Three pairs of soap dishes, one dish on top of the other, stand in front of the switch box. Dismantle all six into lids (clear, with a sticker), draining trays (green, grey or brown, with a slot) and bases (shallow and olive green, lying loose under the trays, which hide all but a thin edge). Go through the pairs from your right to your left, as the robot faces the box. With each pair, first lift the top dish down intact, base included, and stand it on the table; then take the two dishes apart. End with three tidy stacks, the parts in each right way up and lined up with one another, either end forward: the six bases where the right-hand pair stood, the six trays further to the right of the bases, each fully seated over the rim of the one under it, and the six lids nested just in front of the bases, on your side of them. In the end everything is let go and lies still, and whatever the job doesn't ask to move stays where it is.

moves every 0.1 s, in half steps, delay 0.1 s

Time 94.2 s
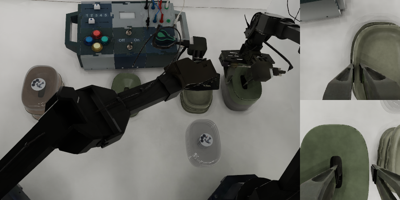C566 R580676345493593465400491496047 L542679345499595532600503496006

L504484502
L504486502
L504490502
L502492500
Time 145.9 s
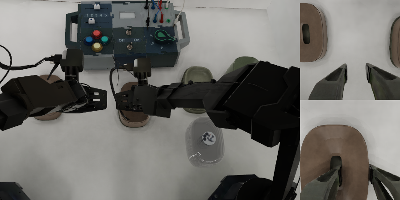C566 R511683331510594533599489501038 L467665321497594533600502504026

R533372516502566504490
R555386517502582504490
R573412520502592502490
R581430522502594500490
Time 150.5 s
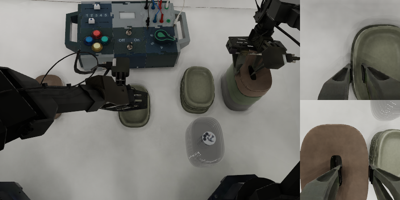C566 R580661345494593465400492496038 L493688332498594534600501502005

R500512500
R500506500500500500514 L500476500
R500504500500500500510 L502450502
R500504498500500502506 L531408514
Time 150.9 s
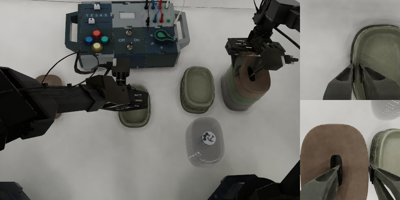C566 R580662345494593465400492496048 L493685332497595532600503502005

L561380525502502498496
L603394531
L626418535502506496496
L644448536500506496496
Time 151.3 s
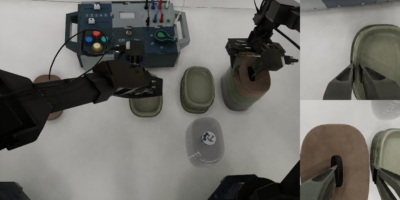C566 R580662345493593465400492496048 L507671337497594533600502501005

L652464540500508498496
L648476542502506500496
L646480542502506498496
L609502530502506498496
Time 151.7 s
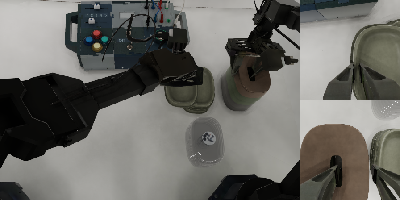C566 R580662345493593465400491496048 L533668344498595532600503498005

L573518520
L537510514
L517494511
L510480509
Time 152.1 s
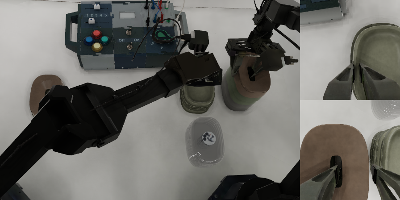C566 R580662345493593465400491496048 L542673345498595532600503497005

L506480506
L506482506
L506482506
L506482506
L504486504
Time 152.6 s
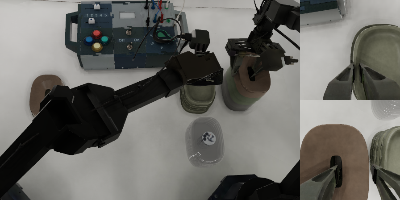C566 R580662345493593465400491496048 L542672346499595533600502496005

L502486504
L502486504
L504488502
L504488502
L502490504
L500494500
hold
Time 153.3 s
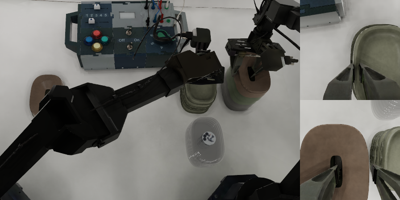C566 R580662345493593465400491496048 L543671346500594533600502496005

hold
hold
hold
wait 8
R500494502 L504508502500502500496
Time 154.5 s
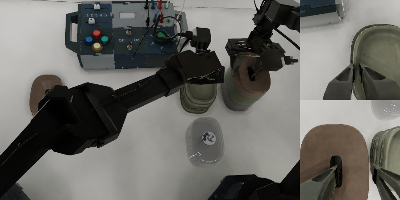C566 R580662345493593465400491496048 L543671346500594533600502495005

R498490502 L506516504500504500496
R500472506 L504516504
R499456512 L502516502
R499442514 L500516502
R499430512 L500516502
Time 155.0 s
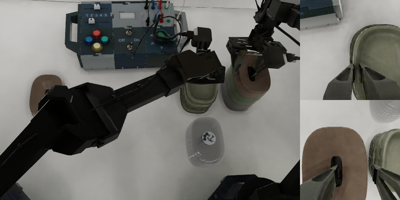C566 R580657345493592462401491496048 L543671346501594534600501494005

R500444506506500498500 L500518502
R500462502506500498500 L500518502
R500478502506500498500 L500516500
R500482502 L500510500
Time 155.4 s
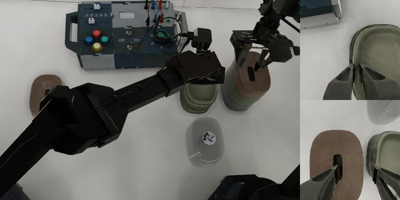C566 R580653345493592463401491496048 L543672346501594533600502494005

R500484504 L500508500500500500520
R500486502 L500506500500500500520
R500486502 L500504500500500500515
R500490502
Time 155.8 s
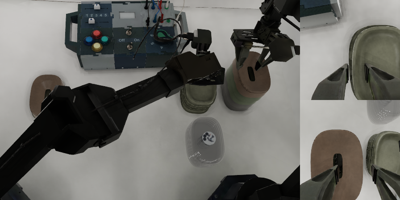C566 R580652345493593464401491496048 L544673346501594533600501494023

R500494502
R498498500
hold
hold
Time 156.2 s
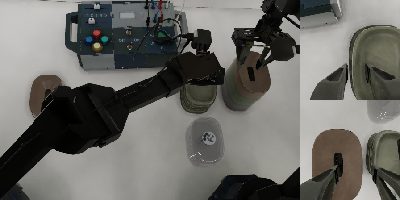C566 R580651345493593465400491496048 L544673346501594533600501494024

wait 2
L484472503500488500500
L468444506500476502500
L421438514500446500500
L385440522502422498500
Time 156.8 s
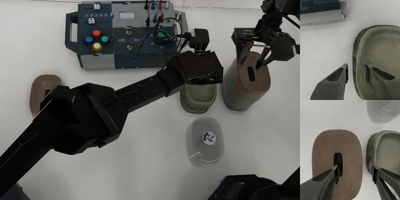C566 R580651345493593464400491496048 L539669346495595532600503508024

L356456529502408498500
L344468530502404500500
R476488499500484500500 L347476524500402502500
R452478496500466500500 L347480520500402502500
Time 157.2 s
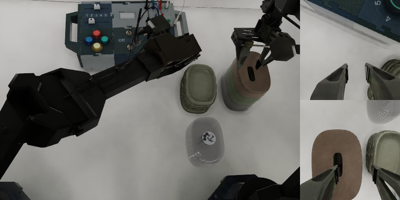C566 R580651345494593464401492494048 L514665350478594525578502563024

R406476493500438500500 L349482516500404502500
R376482490500418500500 L351484514500404500500
R356494489500406500500 L349486514498404500500
R352504488500402500500 L349488514498402500500
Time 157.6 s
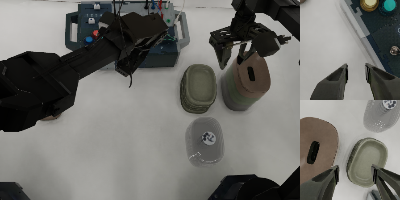C566 R560648344510593465413491451048 L489664354466594509528501596024

R354504490500404500500 L349490512498402500500
R354506494500404500500 L351490510498402500500
R354506496500404500500 L355494513498402500500
R352508496500404500500 L357496513498402500500
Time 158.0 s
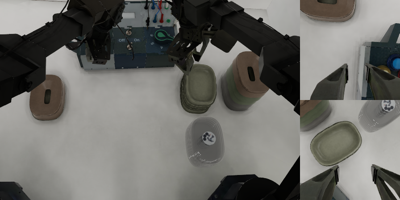C566 R533648341528593477457491410048 L464663357467594488468500595024

R352508496500404500500 L357498511498402500500
R350510496500404498500 L357500511498402500500
R350512496502404498500 L357504511496402498500
R348514496502404500500 L359506511496402498500
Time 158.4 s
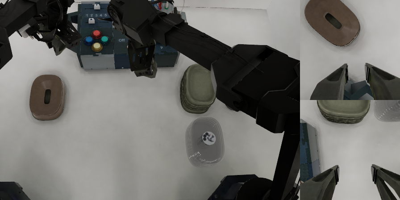C566 R507649339536593496517490402048 L439663360479594472419500559024

R348518496502404500500 L363510511496404498500
R346520496502404500500 L369510511496406498500
R346522496502404500500 L399512509496426498500
R346526496502406500500 L424514506496446498500
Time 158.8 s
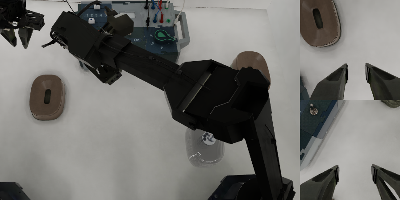C566 R481653337531594516570489430048 L416664363497594465400499507024

R344536496504406502500 L464510500498472498500
R342544496504406504500 L490508497498488498500
R356562497504414504500 L502504498498494498500
R370578497504422504500 L504504496
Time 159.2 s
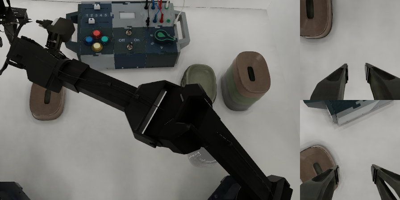C566 R454661335517594530597489481048 L411665364501594465400499495024

R420586500504448504500 L504502496
R460588502504468504500 L504502496
R484554505504486504500 L504502496
R494528506502494500500
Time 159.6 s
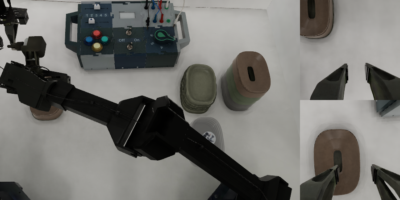C566 R444676334508594534599490505048 L411665364502594465400500494024

R498508506
R498500508
R492492508
R492492508
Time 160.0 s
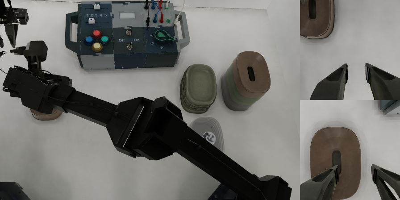C566 R445677334508594534599489505048 L412665363502593464400500494024

R496498504
R498498504
hold
hold
hold
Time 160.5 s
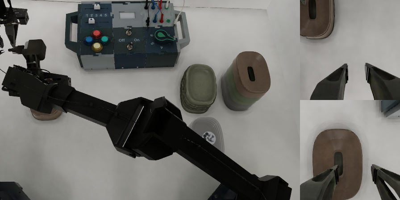C566 R444677335508594534599490506048 L412665363502593464400500494024

hold
R502520502
R504540504
R504550502
R508552502
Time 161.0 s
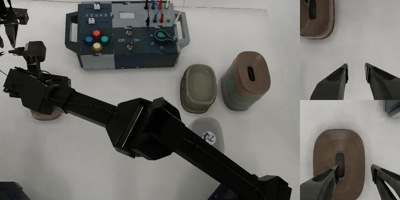C566 R443681335506593535599491507048 L412665363502593464400500494024

R510538501
R510520503
R510510503
R510510503
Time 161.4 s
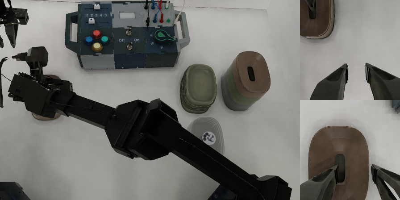C566 R443685335506593535599491508047 L412665363502593464400500494024

R508508500
R508508500
R508518500
R506524502
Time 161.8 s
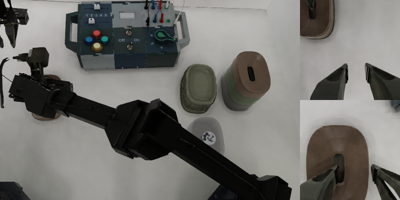C566 R444686335507594535599490507047 L412665363502593464400500494024

R504520502498502500481
R504510504500502500481
R502504502500502502489
R502502502500502500491
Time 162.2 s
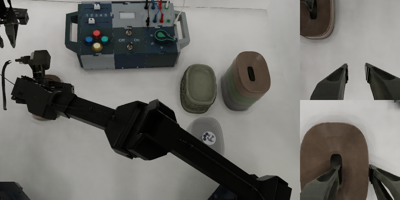C566 R444688335507594535599490506038 L412665363502593464400500494024

R502502502500500500491
R502502500498500500491
R504504500
hold
R504502502
R502500504
R502500504
R504500502
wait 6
R498468504
R494434506
R512394507500516500490 L502488500502518500500
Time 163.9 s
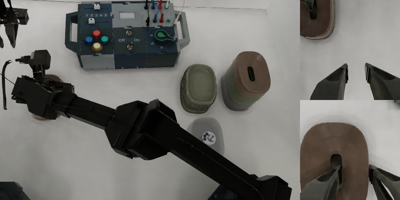C566 R445687334509594533599488506038 L412665363502593464400500494024

R522356507504530504490 L506476498504536498500
R556342509506552508490 L510474493506562498500
R590352511506568506490 L518474491510582499500
R621380514504582504490 L523480489512592499500
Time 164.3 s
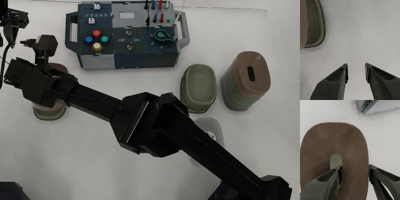C566 R455668335518594529597488477038 L412664362493594467404502526024

R639402515504588502490 L523486485512594497500
R645424514504592502490 L519488485510594497500
R648436510504592502490 L517490485510594495500
R646446508502592502490 L519492485508596494500
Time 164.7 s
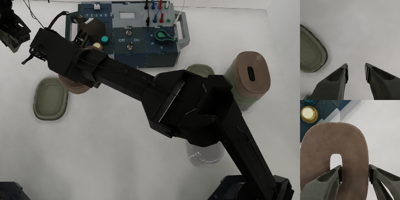C566 R481656338532593516568489427038 L416663360482596480435503576024

R646456508502592500490 L519492483508594494500
R646462508502594500490 L521492485506594494500
R646468508502594500490 L521494483504596494500
R646472508502594502490 L521496483502596494500
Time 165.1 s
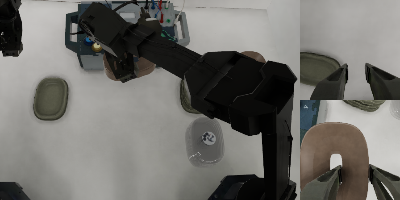C566 R507651340536593496514490402038 L419663357480598495490503599024

R644476507502592502490 L521498483502594494500
R644480507500594500490 L523498485502594494500
R646482508500594500490 L525498485502594494500
R644486507500594500490 L525498483500594496500
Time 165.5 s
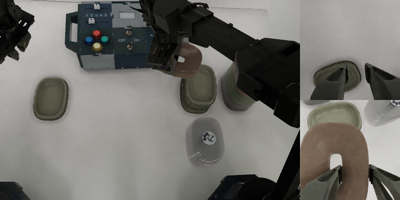C566 R534649342528593477456491411038 L423663354486599505549503587024

R644488507500594500490 L525500483500594496500
R642492507500594502490 L525500483500592498500
R642492507500594502490 L523500483500592498500
R638496509500592500490 L525500483500594498500
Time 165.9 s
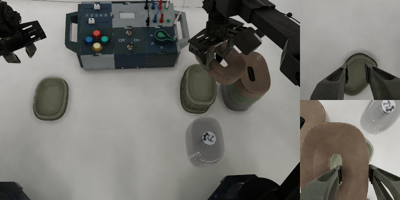C566 R561648344510593465413491452038 L427664352493599509590502543024

R632500509500588500490 L525500483502592498500
R592514507500562500490 L523500485504592498500
R554526505500540502490 L523502483502592498500
R516524503498516502490 L521502483502590498500
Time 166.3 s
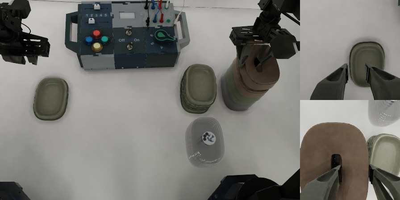C566 R580649346495594466401492493038 L431664349501599511599500483024

R500516500498506502490 L521502483504590498500
R494508498 L521504483504590496500
R494506498 L523504483504590496500
R494506498 L519504481504590496500
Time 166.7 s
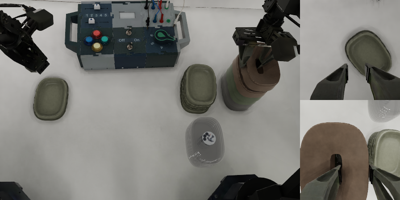C566 R581651346493594466400491495038 L435665346510599509571499430024

R494504498 L519506481504590494500
R496504498 L519508479502590492500
R498502500 L517512479500588492500
R498502500 L517514479498588492500
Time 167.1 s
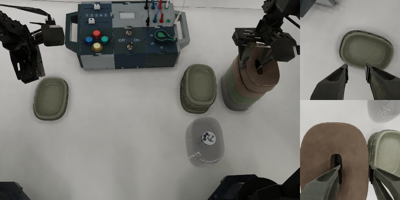C566 R581651345493594465400491496038 L439665343518598503518499402024

L517516483498588492500
L517518485496590492500
L521518485496590492500
L523522483494592492500
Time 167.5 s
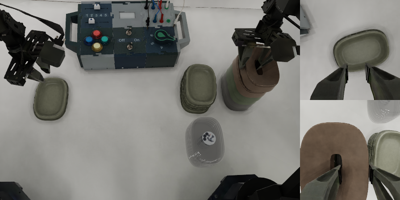C566 R581652345493593465400491496038 L442668339521597488454499411024

L525522481494594492500
L523528481492594492500
L521532481490594493500
L519542483488592495500
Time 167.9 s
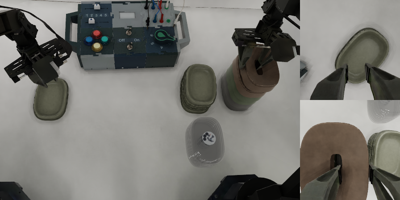C566 R581652345493593465400491496038 L445671337516596475416500446024

L519546485488588497500
L513546489490570499500
L506542492494552500500
L502526496496528500500
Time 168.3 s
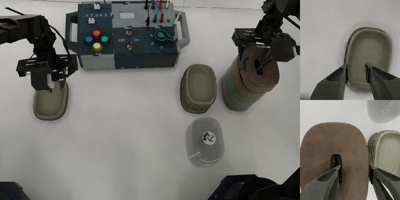C566 R581652345493593465400491496038 L447678335503594466401499489024

L500514496498512500500
L502506498
L502506496
L502506496
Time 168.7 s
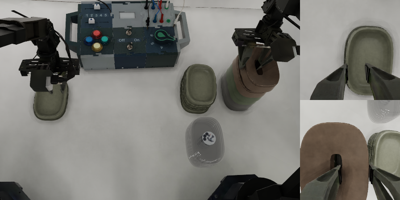C566 R581652345493593465400491496038 L447679335502594465400499492024

L502506496
L502504496
L502502496
hold
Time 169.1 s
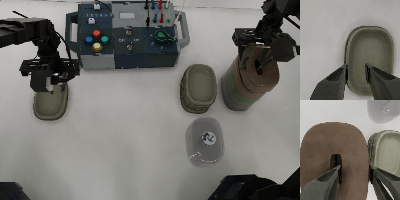C566 R581652345493593465400491496038 L447680335502594465400500494024

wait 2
R496506504500498500490 L514518497498506500500
R494514506500496500490 L526536495498512500500
R494512506 L522546497500510500500
R496506504 L512548503
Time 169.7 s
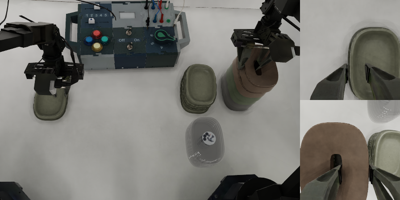C566 R580653346493593465401491495038 L450685333500593463400500499024

L502530506
L498514506
L498502506
R498502502 L498500506
